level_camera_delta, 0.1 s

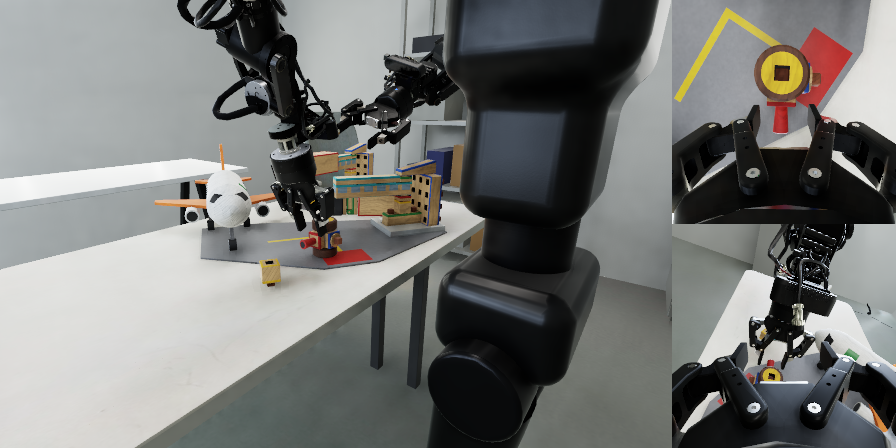R 34 53 763, -65 42 -63, -76 -32 57, 78. L -48 224 699, 19 95 25, 78 1 -63, 52. Camera 296, 0 29 96, 100 0 0

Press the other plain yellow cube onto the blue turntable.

R500500500500500500502 L497503484513491491506
